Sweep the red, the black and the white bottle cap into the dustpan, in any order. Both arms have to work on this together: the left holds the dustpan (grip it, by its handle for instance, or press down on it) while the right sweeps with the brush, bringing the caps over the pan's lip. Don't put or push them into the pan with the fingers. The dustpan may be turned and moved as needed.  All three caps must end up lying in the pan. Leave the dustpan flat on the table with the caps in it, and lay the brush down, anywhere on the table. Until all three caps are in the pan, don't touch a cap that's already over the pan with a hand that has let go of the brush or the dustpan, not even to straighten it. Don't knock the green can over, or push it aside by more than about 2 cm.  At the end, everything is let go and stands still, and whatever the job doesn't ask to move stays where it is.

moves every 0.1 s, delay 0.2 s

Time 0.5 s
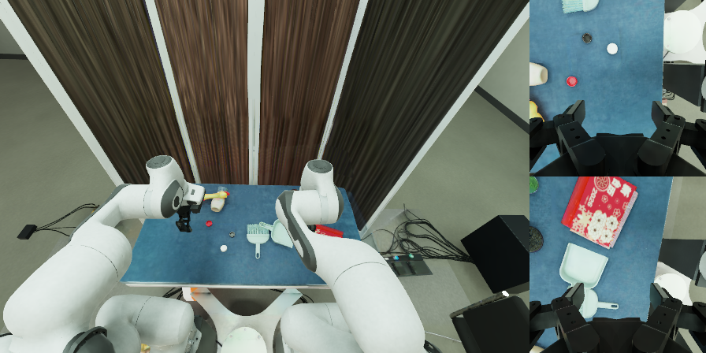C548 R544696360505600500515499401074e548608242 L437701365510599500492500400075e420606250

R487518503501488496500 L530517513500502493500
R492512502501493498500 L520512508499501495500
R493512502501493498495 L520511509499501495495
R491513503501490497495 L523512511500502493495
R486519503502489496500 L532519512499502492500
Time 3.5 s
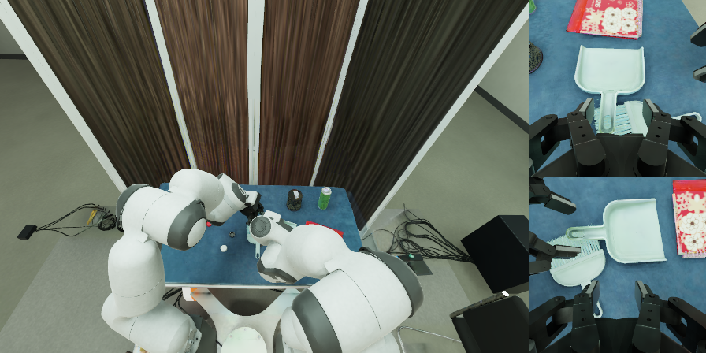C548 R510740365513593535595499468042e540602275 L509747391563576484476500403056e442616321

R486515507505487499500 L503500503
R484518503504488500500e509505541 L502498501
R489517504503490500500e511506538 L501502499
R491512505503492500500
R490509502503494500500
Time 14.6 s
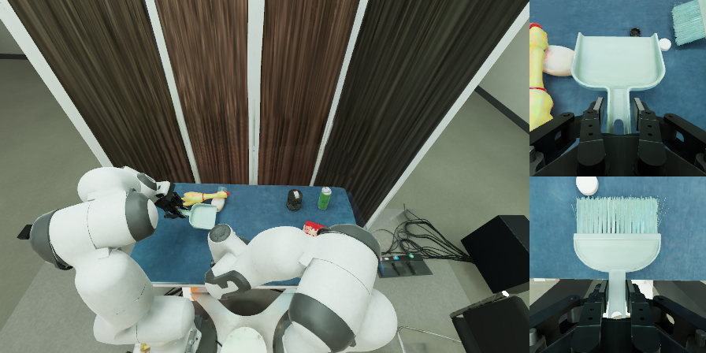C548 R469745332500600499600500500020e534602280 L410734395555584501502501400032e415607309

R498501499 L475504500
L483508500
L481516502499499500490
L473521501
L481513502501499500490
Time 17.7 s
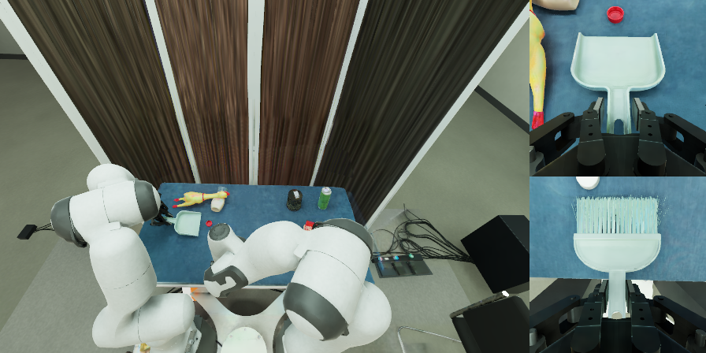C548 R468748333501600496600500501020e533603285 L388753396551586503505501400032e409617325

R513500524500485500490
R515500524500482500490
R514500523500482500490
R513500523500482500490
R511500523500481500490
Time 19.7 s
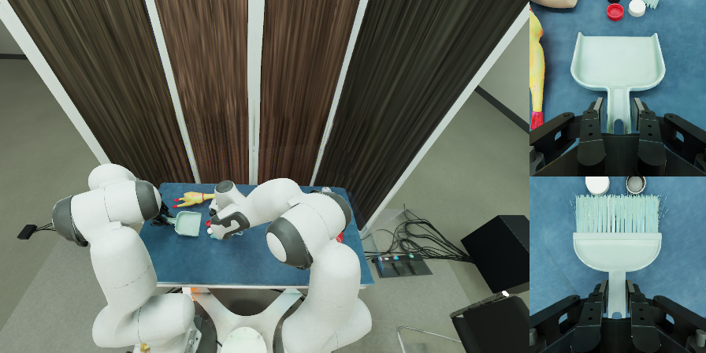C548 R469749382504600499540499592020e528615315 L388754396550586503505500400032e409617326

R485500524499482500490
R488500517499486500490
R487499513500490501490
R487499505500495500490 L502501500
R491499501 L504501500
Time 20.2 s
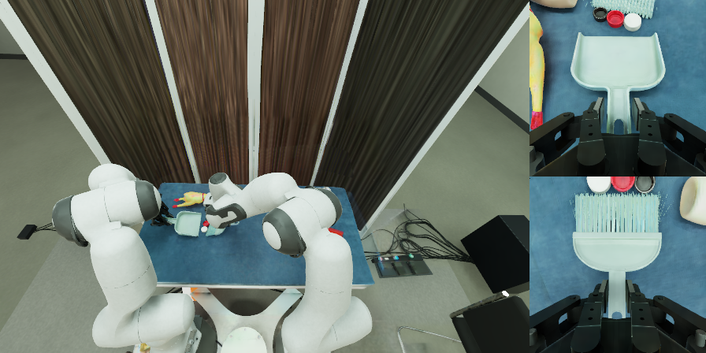C548 R461750393504600500513499599020e527620323 L388754396550586503505500400032e409617326

R492499500 L506501499
R491500501 L507501499
R490500501 L509501499
R489500500e494502499 L510502499
R488501500e494501499 L511502499
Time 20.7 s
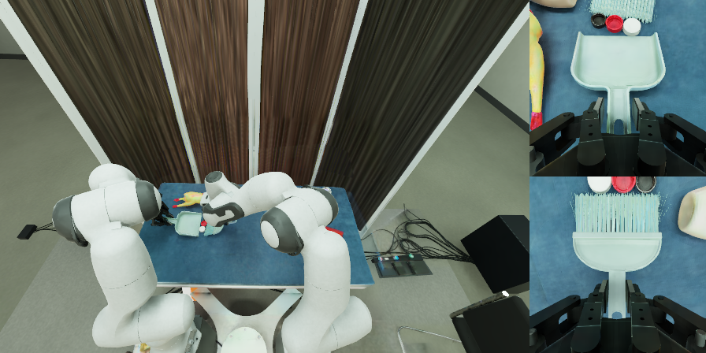C548 R459749394506600500512500599020e525622324 L388754396550587503505500400032e409617325

R488501500 L512502499
R487500500500500503490 L513502498
R486501500500500503490 L514502498
R485501499500501503490 L515502498
R484501499501501504490 L515503498
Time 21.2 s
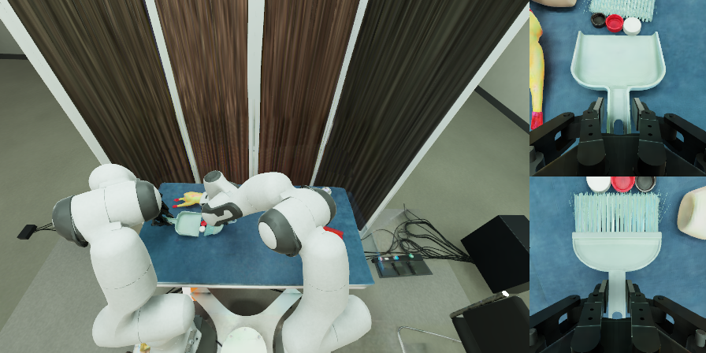C548 R459749394507600500511500599020e524622324 L388754396549587503505501400032e410617325

R483501499501501504490 L516503498
R483501499501500504490 L517503498
R490500499 L511500500
R489501499 L512500500
R488500499 L512500500
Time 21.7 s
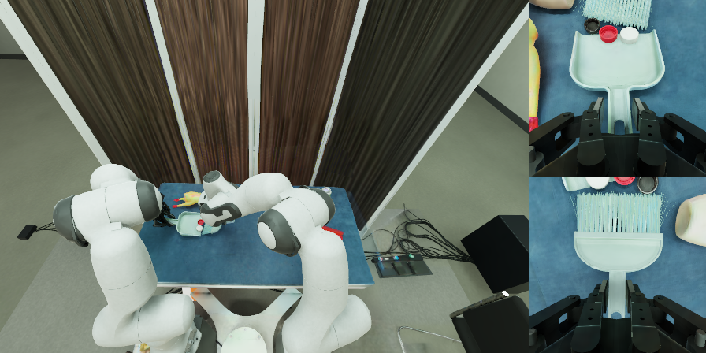C548 R457749394506600500512499599020e524622324 L390755395549587503505500400032e410617325

R486500499 L513501500
R487499499 L507500501
R486497500 L503499500
R484495500 L504499500
R486495499 L504499500
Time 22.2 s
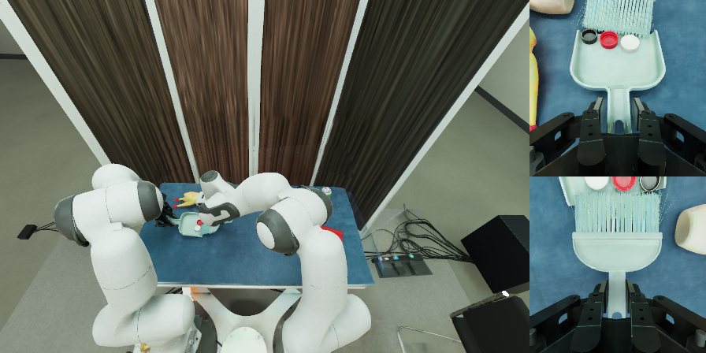C548 R453749395505600501511499599020e523623325 L393755396550587502505500400032e411617325

R504492498
R512490499
R515488497
R507492496
R503494496
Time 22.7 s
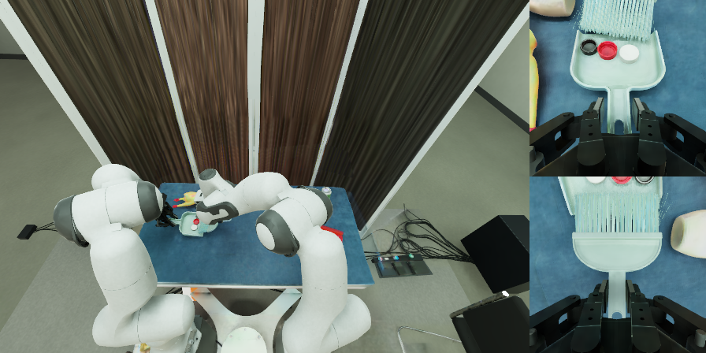C548 R454746395505600501512499599020e523622324 L394755395550586503505500400032e411616325

R504494497
R506492498
R505492497
R504494496
R504494497
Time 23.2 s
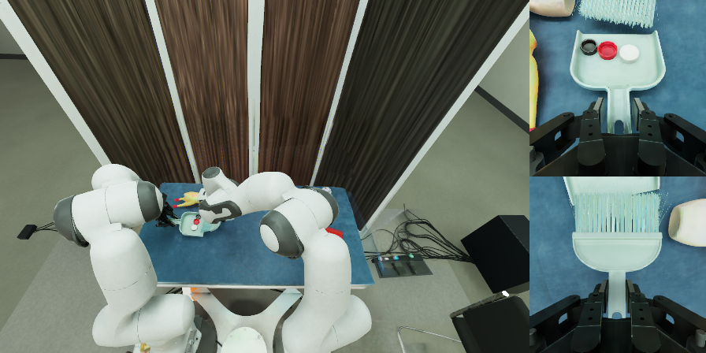C548 R457743394505600501512499599020e525619321 L394755395550586503505500400032e411616325

R504494498
R501496498
R499498497
R499499497
R500498498
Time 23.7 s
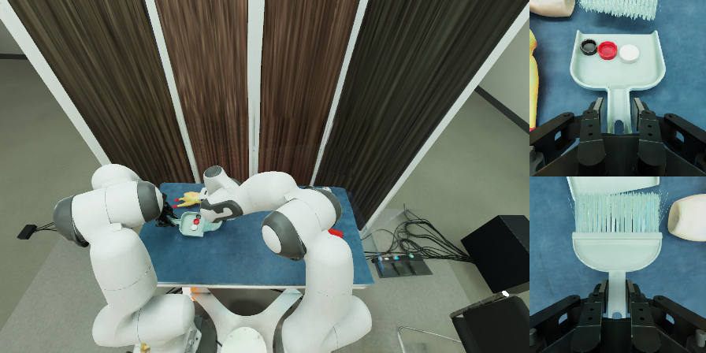C548 R458742394505600501511499599020e526618320 L394755395550586503505500400032e411616325

R500498499
hold
hold
hold
hold
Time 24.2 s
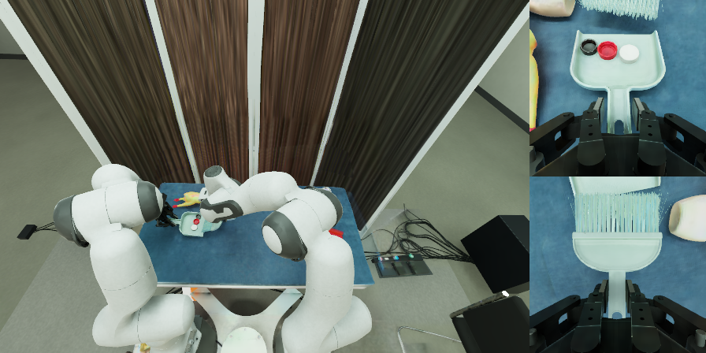C548 R458741394504600500511499599020e527618320 L394755396550586503505500400032e411617325

hold
R503505498500500503490 L499502500500500499490
R506510497500501505490 L499504500500500497490
R515520493500501511490 L498508500500500494490
R518525490501500515490 L496510501500500492490
R514518492501500512490 L497507501500500495490
R513518492502500511490 L498506501500500495490
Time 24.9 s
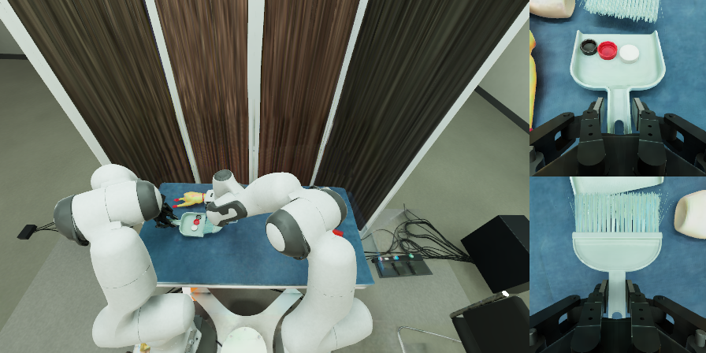C548 R462748392489599501513501599020e531618321 L393757395556583503505500400032e409618327

R510519491502499514490 L500506502501500494490
R514522491502500513490 L497507501501500494490
R516524493501500512490 L496506500500501497519
R507519495501499512490 L500502501500501497519
R506517494501499509490 L501502501499500498519
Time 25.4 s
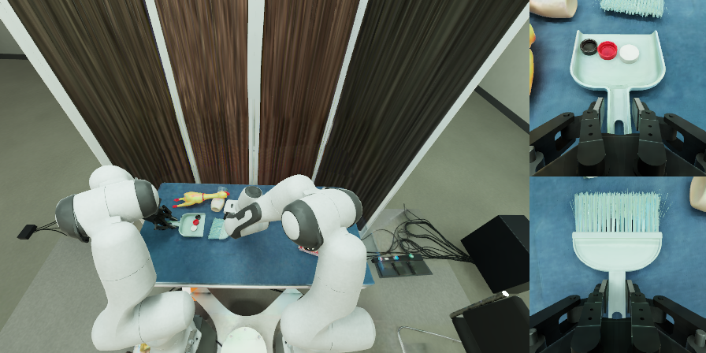C548 R470759387467594504512500599020e542620327 L392760395563577504505501400035e404623331

R507514497501500504490 L498503500499500499512
R496503499500500501520
R495499499499500501520
R500501501500500500520 L500493499
R501501501500500500513 L500486499
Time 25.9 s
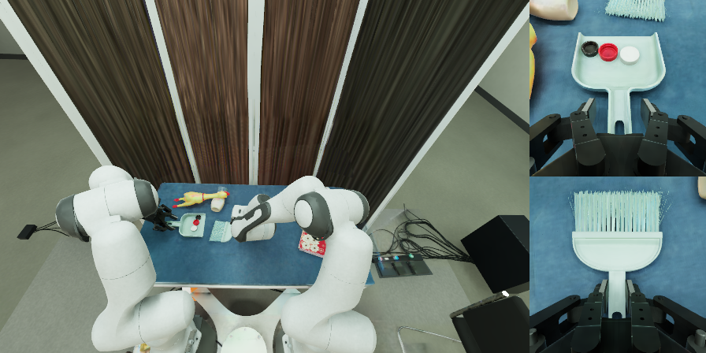C548 R472764386461592505512500599027e548624332 L392760396564576504505501400051e404622330

R499498500500500500505 L500472499
R498495499 L500466498
R499495500 L500474498
R501482499 L500472498
R501470499 L500466498
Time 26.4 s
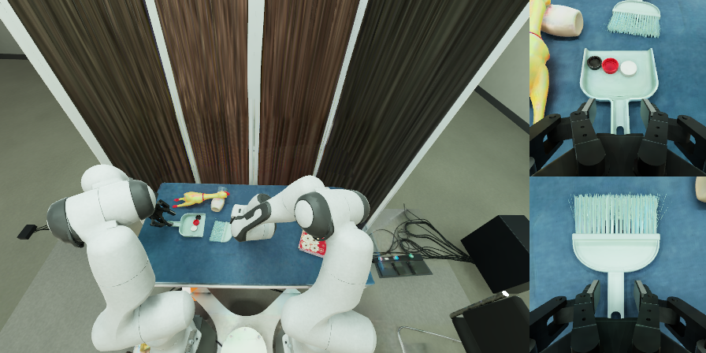C548 R472762387461592505513500599040e549622329 L392747396564576504505501400051e406617324

R502463499 L500470498
R501470498 L499485497
R501479498 L500503497
R501483498 L500501500
R502485498 L500496502
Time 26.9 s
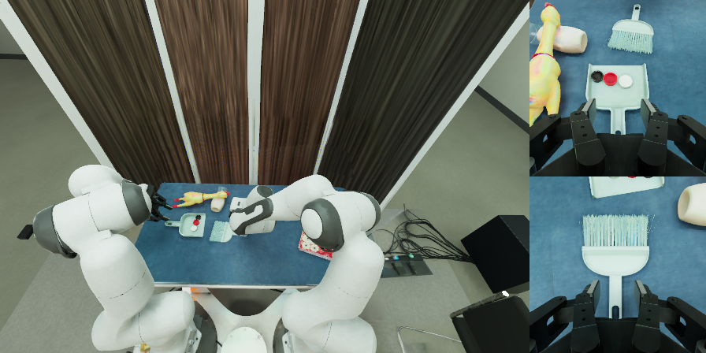C548 R472748387461592505513500599040e550615321 L392738395565576503505500400051e407613318

R501491498 L500497500
R501493499
R501494499
R501492500
R500492499
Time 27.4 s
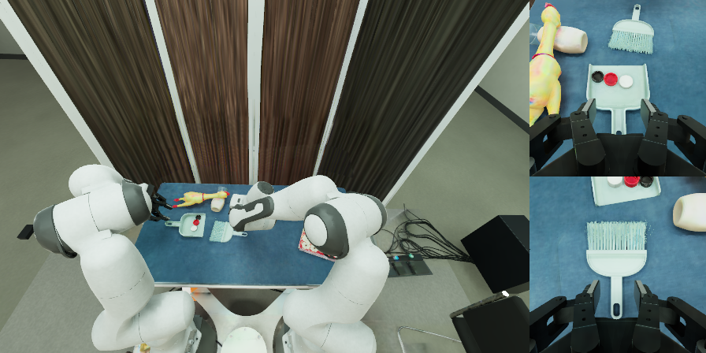C548 R472743387461592505513500599040e551612317 L392737396564576504505501400051e407613318

R500492499
R501492499
R501494500
R501497500
hold
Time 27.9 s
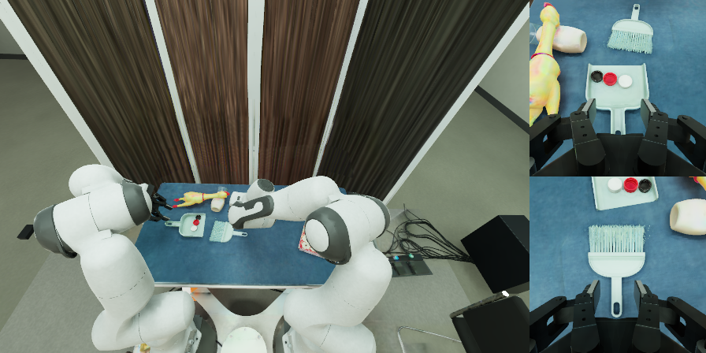C548 R472739387461592505513500599040e550611314 L392737395564576503505500400051e407613318

hold
hold
hold
hold
hold
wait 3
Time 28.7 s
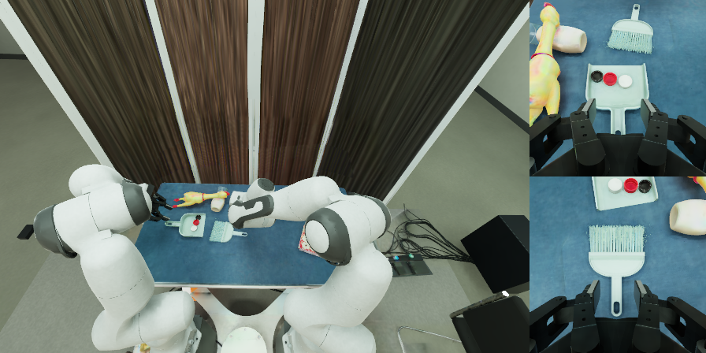C548 R472739386461592505512500599040e550611313 L392737395564577503505500400051e407613318

hold
hold
hold
hold
hold
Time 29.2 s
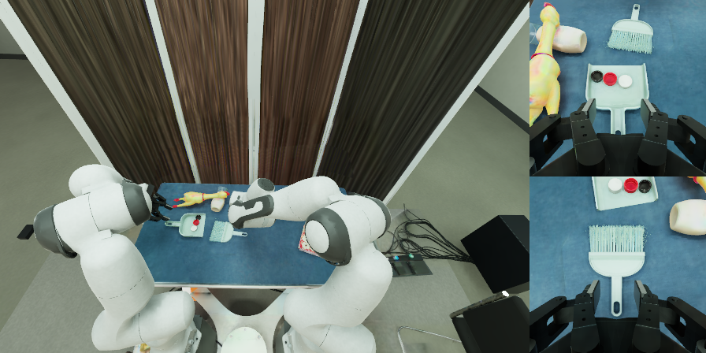C548 R472739386461592505512500599040e550611313 L392737395564577503505500400051e407613318

hold
hold
hold
hold
